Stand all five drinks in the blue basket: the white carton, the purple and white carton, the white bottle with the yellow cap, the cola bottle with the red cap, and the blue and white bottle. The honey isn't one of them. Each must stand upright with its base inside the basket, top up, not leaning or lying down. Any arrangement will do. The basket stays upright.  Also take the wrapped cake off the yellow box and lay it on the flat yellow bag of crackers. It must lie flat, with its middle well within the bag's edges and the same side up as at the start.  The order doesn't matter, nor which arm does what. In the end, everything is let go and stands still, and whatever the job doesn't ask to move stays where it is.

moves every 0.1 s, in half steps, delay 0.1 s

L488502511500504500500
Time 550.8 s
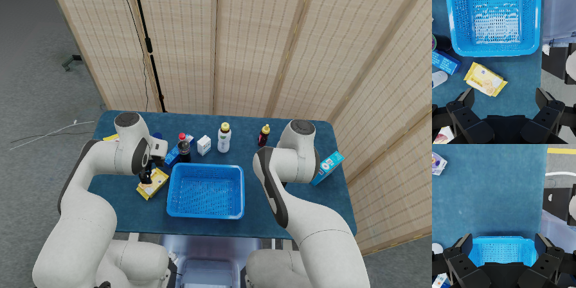C557 R562727357499600501495501400085e556642238 L440727362502600499494499400085e431642245

L479504521500510500500
L456508542500518500500
L445510557500524500500
L425514574500532500500
L416514584500538500500
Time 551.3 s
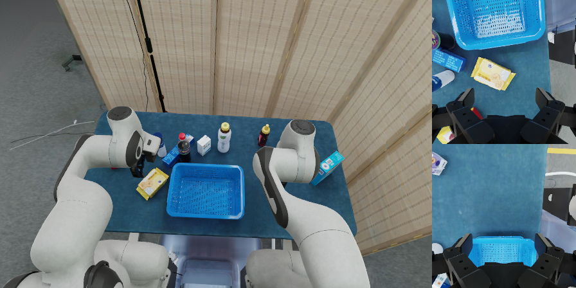C557 R562727357499600501495501400085e556642238 L429729372502600500475500403085e429638257

L410516590500540502500
L410516592500540502500
L414516590500540500500
L410514590500540500500
L412514590500540500500
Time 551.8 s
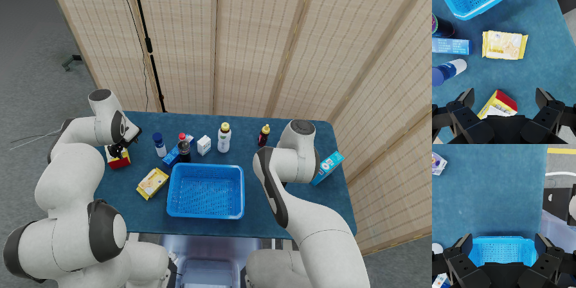C557 R562727357499600501495501400085e556642238 L405734395500600500441500419085e427635283

L414514592500540500500
L414522590500540498500
L410526590500538498500
L418546582500536500500
L426562578500534500500
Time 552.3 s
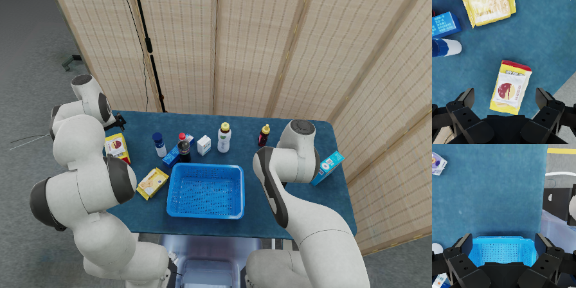C557 R562727357499600501495501400085e556642238 L383741417500600500417500445085e426641310

L447588561500526500500
L456602548500518498500
L479598527500510500500
L489586517502506500500
L498558506
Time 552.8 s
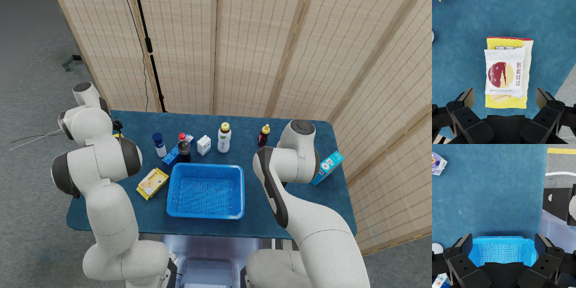C557 R562727357499600501495501400085e556642238 L374765427499600499409499458085e424651330

L500542502
L500518500
L502504502
hold
hold
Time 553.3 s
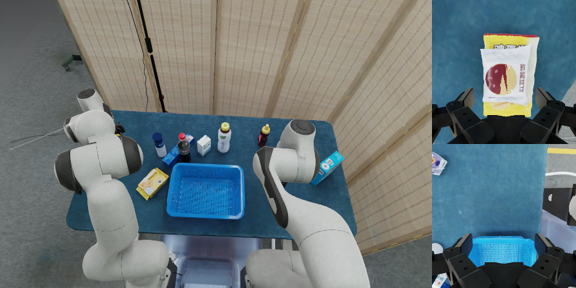C557 R562727357499600501495501400085e556642238 L374770427500600500409500459085e423653333

hold
hold
L504506492
L507510482500502498500
L507530482
L504542490
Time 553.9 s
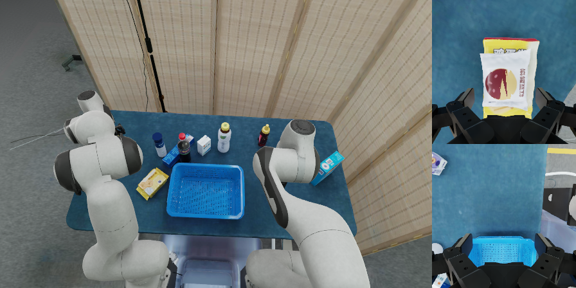C557 R562727357499600501495501400085e556642238 L375772424501600499409500459085e423654333

L500548500
L500544504
L500526504
L498518502
L498512502500502500460
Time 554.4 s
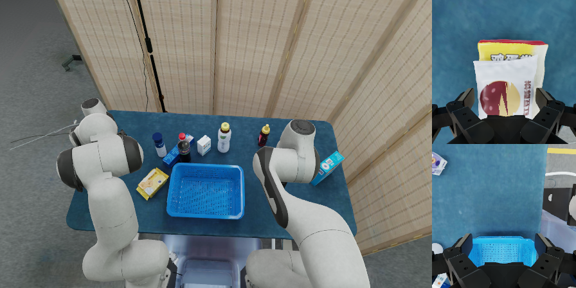C557 R562727357499600501495501400085e556642238 L375781424500600500409500459085e422656335

L500510502500502502460
L500504502500500502460
L500502502500500500460
L500504502500500500460
L500504502500500500460
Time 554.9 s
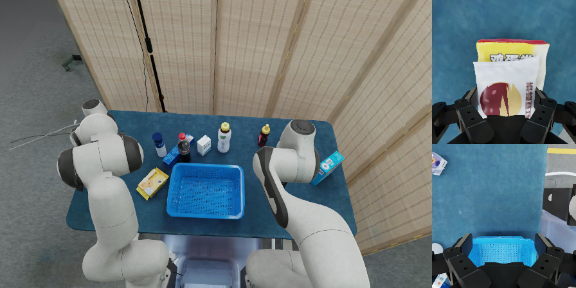C557 R562727357499600501495501400085e556642238 L375782424500600500408500460071e422656336

L500502502500500500460
L502486500
L504470498
L529454475500492500490
L552452453500484502490
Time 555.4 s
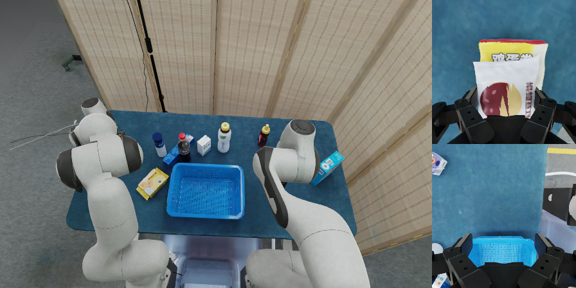C557 R562727357499600501495501400085e556642238 L376777423501600500409501458071e424653331

L585472426500476502490
L596486417500472502490
L602502409500470502490
L602504411500470502490
L602510411500470502490
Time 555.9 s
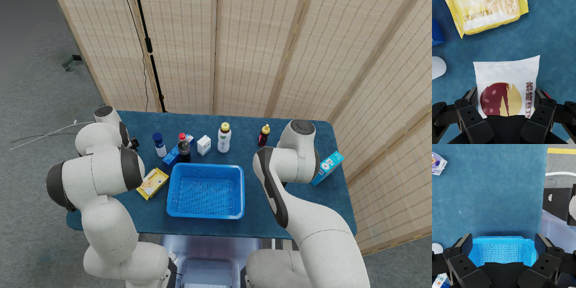C557 R562727357499600501495501400085e556642238 L401774402501600499423500437071e429641314

L600512411502470502490
L586512424502474502490
L577510432502478502490
L552506457500484502490
L539504470500490502490
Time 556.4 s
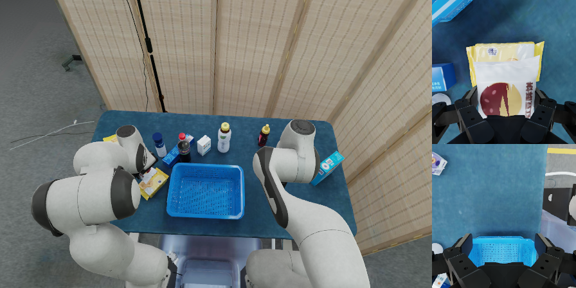C557 R562727357499600501495501400085e556642238 L422777384500600500438500421071e431636299

L515500487
L504500496
hold
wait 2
L498512500
L498524500
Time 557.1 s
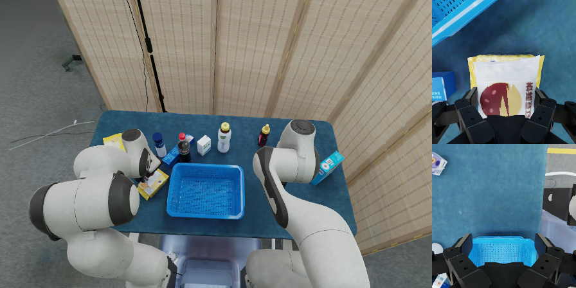C557 R562727357499600501495501400085e556642238 L424777382500600499440499420071e431636299

L500546500
L502558502
L504554504
L502544504
L502526504
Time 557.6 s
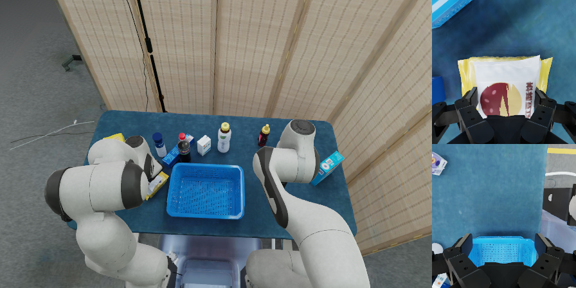C557 R562727357499600501495501400085e556642238 L424789382499600499440499420071e434639309

L502520502
L502510502
L500502502
hold
hold
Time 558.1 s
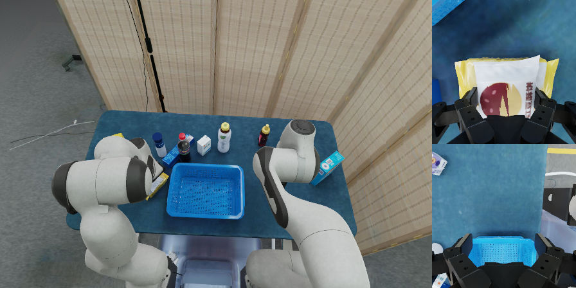C557 R562727357499600501495501400085e556642238 L424792382499600500440499420071e435640312

hold
hold
L502498500500500498514
L502498500500500500514
L500482502500500500514
L500468500500500500508
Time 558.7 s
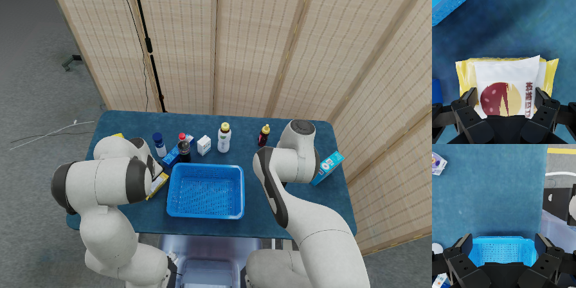C557 R562727357499600501495501400085e556642238 L424791382500600500440500420085e434639309

L500440504
L500426506
L505406526500504502500
L506396544
L509402570498508500500
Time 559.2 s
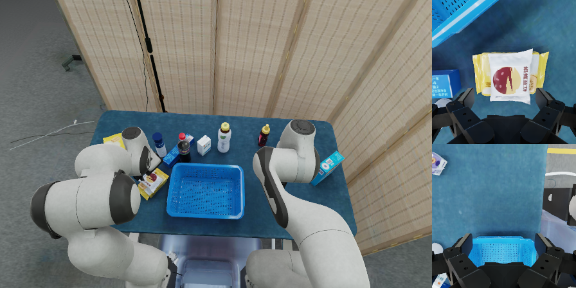C557 R562727357499600501495501400085e556642238 L425770388500600501438501422085e431636299

L514414583498510500500
L519436601498512500500
L519446609498512500500
L517458609498512500500
L515462605498512500500
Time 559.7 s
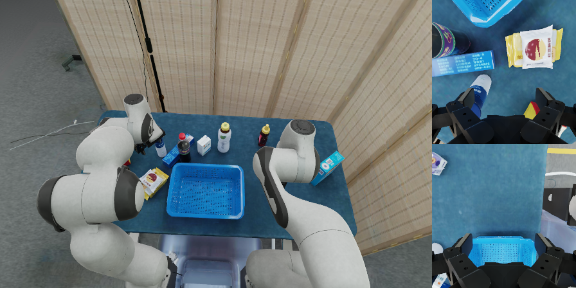C557 R562727357499600501495501400085e556642238 L429752413500600501430500429085e433638304

L514480583498510500500
L511496570498508500500
L504518540
L503526520
L500518504
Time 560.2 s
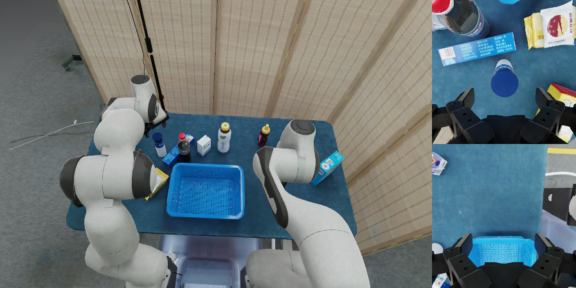C557 R562727357499600501495501400085e556642238 L431752427500600499426499433085e437642317

L500506504
hold
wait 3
L500520500
L500536500
L498554500
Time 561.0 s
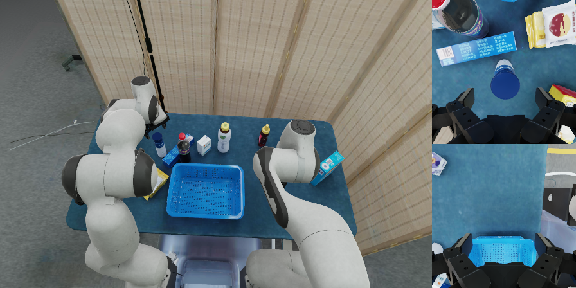C557 R562727357499600501495501400085e556642238 L431755427500600499426499433085e437644319

L498558502
L498544500
L500530502
L502512502502500500460
L500506502502500500460
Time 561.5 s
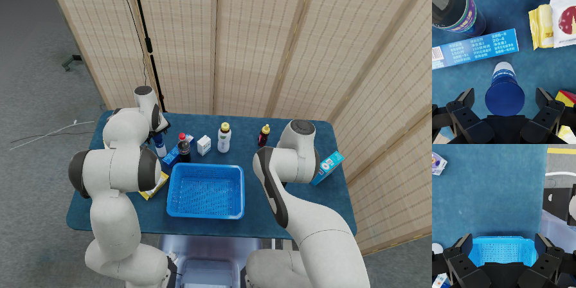C557 R562727357499600501495501400085e556642238 L431765427500600500426499433081e438646323

L500504500500500500460
L500502500500500500460
L500502502500500500460
L500500502500500500460
L500500502500500500460
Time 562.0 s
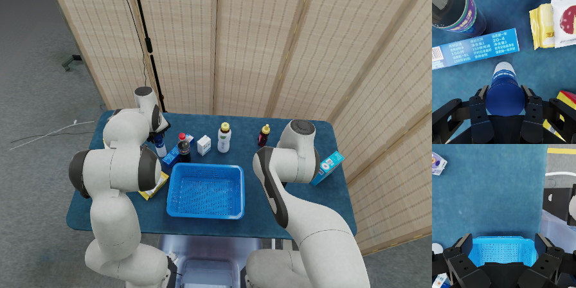C557 R562727357499600501495501400085e556642238 L431766427500600500426499433042e438646323

L500500502500500500460
L500500502500500500460
L500482502500500500460
L500466502
L500428500
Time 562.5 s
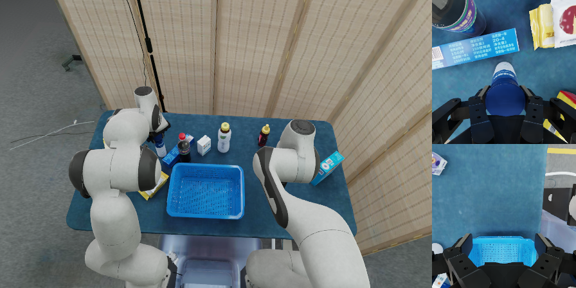C557 R562727357499600501495501400085e556642238 L431763427500600500426500433042e438645321

L500406498
L505384484
L513378471
L531394442
L542416424
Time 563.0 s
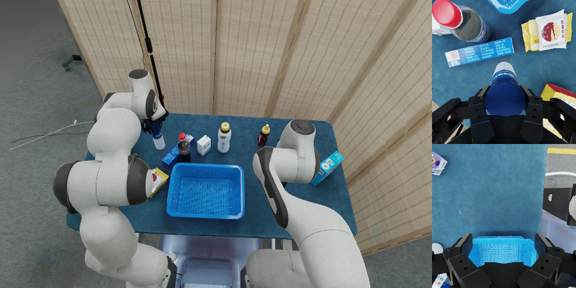C557 R562727357499600501495501400085e556642238 L434736422500600500426500433042e435639306

L557458397
L561480387
L564498381
L565504383
L565508383
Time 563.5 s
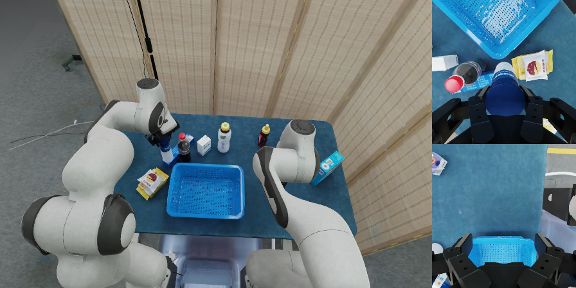C557 R562727357499600501495501400085e556642238 L450730394500600499426499433042e430635281

L565508383
L565504385
L565504385
L557504399
L548504412
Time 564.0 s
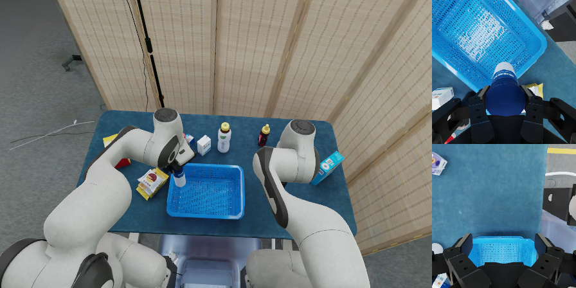C557 R562727357499600501495501400085e556642238 L467732364499600499426499433042e424638259

L533502440
L524502457
L511498483
L504498496
hold
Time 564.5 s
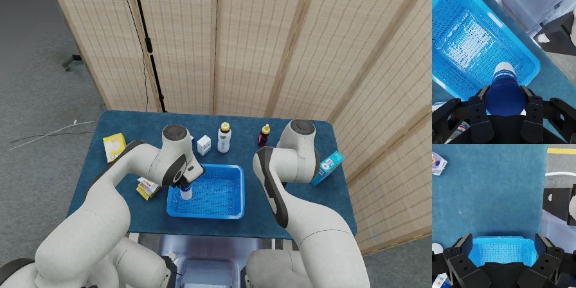C557 R562727357499600501495501400085e556642238 L472733355500600500426499433042e421641251

hold
L500514502
L500530500
L502566500
L502584502
L504598502
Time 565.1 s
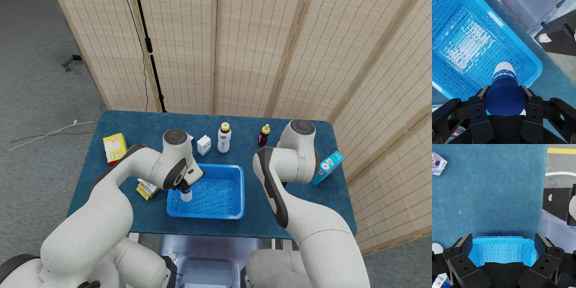C557 R562727357499600501495501400085e556642238 L472744355499600499426499433042e423639255

L504598502
L504578502
L502562502
L502536502
L502526500
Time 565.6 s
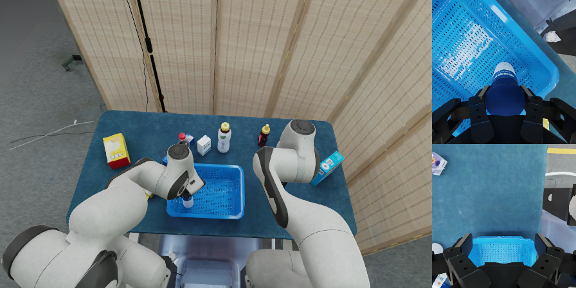C557 R562727357499600501495501400085e556642238 L472762355500600499426499433042e428636265

L502512500
L502504500
hold
hold
R509508512500504500485 L502498500500498500530
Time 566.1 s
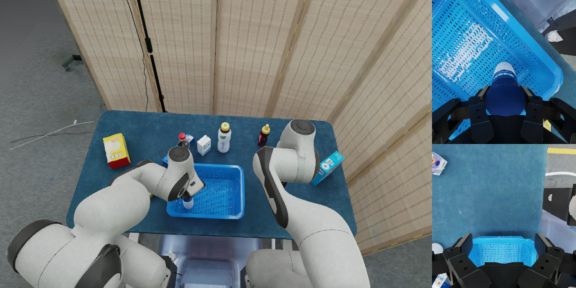C557 R562727357499600501495501400085e556641240 L472764355500600500426499433042e428635267

R515514521498506500485 L502496500500498500530
R530530545498512500489 L500482500500500500530
R541536558498516500500 L498470498500500500523
R554548576500522498500 L488446499500500500514
R560554585500526498500 L478430499500500500505
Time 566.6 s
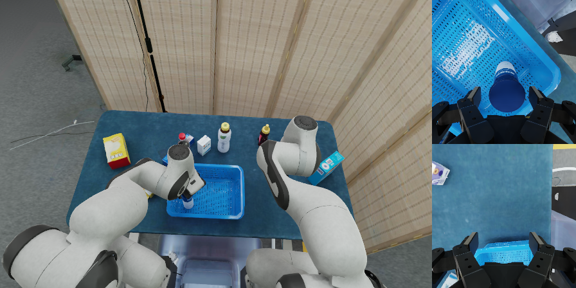C557 R572736371499600500479500402070e557637258 L471756355500600501427501432073e426638260

R562558593500528498500 L446418505
R565558595500528500500 L420418506
R567558595500526500500 L394432509498502500513
R564558593500526500500 L388444509498502500513
R562560593498528500500 L384458511498500500510
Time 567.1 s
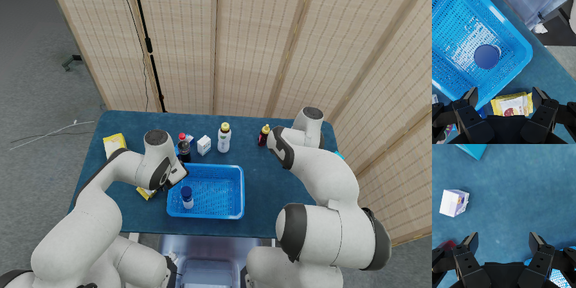C557 R587750392499600500458500409070e562636286 L452738357500600500426501432084e421642247

R560560593500528500500 L383464514
R558562589500526500500 L383466514
R558566585500524500500 L384466511
R547562572498520500500 L400470509
R539556560500516500500 L416476508
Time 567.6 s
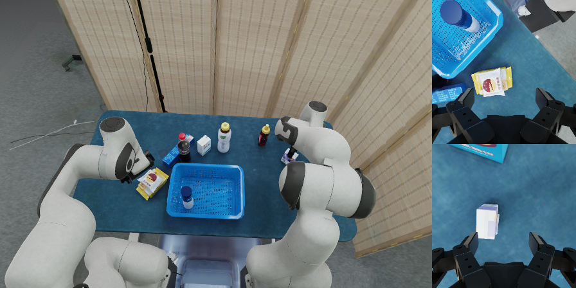C557 R602767413500600500438500422070e569645312 L423729361501600500427501432085e421645242

R520544533500510500500 L442486507
R511536516 L458492506
R502516504 L482498501
R500502504 L492502500
R500496502 L498504500
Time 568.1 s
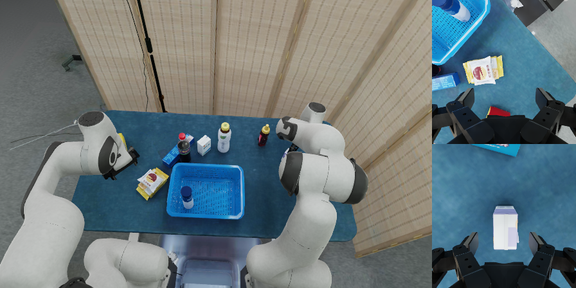C557 R605775418500600500435500424070e571651321 L414726362501600500427501432085e422644243

hold
hold
hold
hold
hold
hold
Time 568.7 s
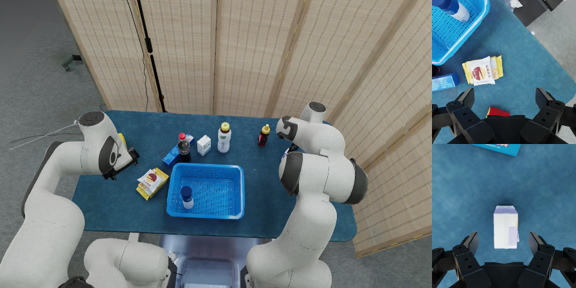C557 R605774418500600500435500424070e572651322 L414726362500600500426500432085e422644243

hold
R498516500
R496530498
R496546498
R496548498
R498536500
R500526502
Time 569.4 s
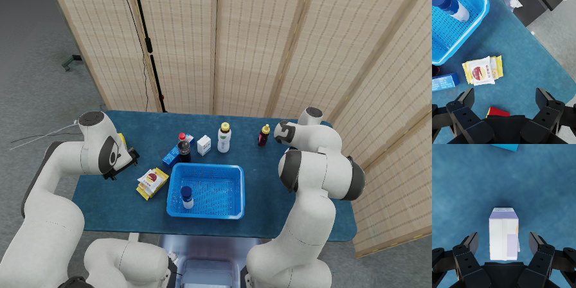C557 R604784417500600499435499424070e572654325 L414727362500600500426500432085e422644243

R500512502500500500460
R500508500500500500460
R500502500500500500460
R500500500502500500460
R500500502502500500460
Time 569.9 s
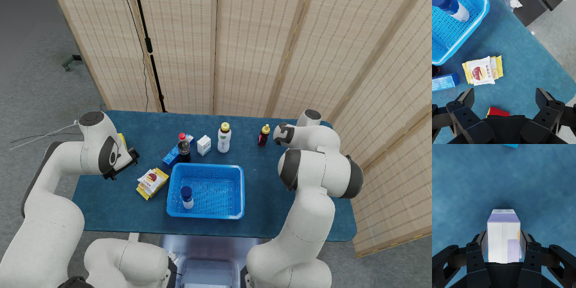C557 R604786417500600500435499424038e573655327 L414727362500600500426500432085e422644243

R500500500500500500462
R500500500500500500463
R500500500500500500463
R500484500
R498468500
R490436494
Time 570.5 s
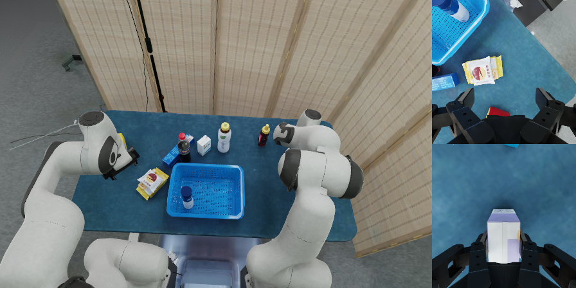C557 R604784417499600500435499424037e572653324 L414727362500600500426500432085e422644243

R484418491500496498490
R455408476500490498490
R432408465500486498490
R406424450500482500490
R397438447500480500490
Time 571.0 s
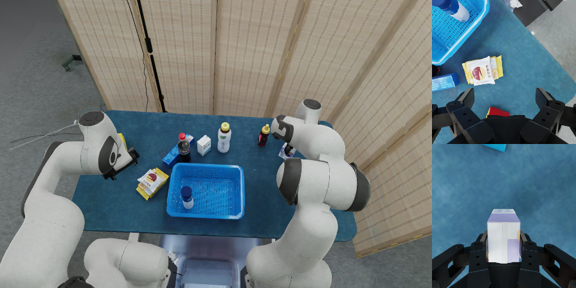C557 R590762412500600500443500418037e566644310 L414727362500600500426500432085e422644243

R393460443500478498490
R391466445500476498490
R389472443500476498490
R389476443500476500490
R389480443502476500490
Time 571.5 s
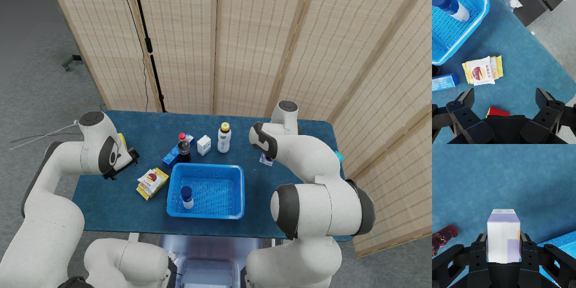C557 R561754398500600499462499407037e559636292 L414727362500600500426500432085e422644243

R387480443502478500490
R387478445502478500490
R387480445500476500490
R389486445500476500490
R391490447500478500490
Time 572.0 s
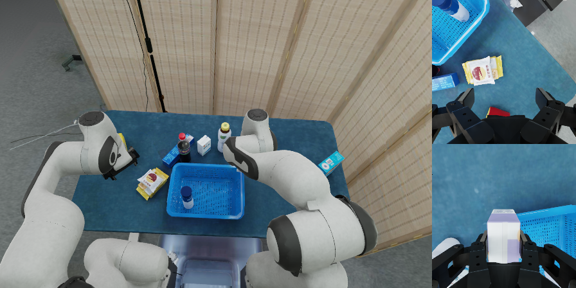C557 R531749384500600499484499401037e555634280 L414727362500600500426500432085e422644243

R412502456502482500490
R428508463500486500490
R461520480500492500490
R478524491
R496518500
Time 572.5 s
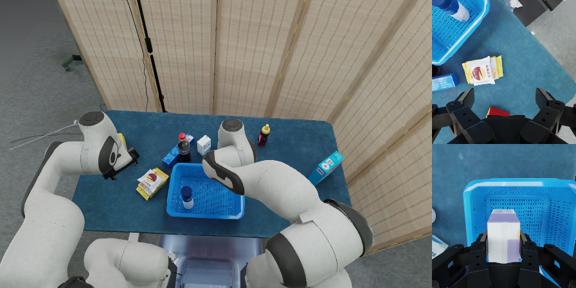C557 R515752375500600499495499400037e553634276 L414727362500600500426500432085e422644243

R500506500
R500496502
R500496502
hold
hold
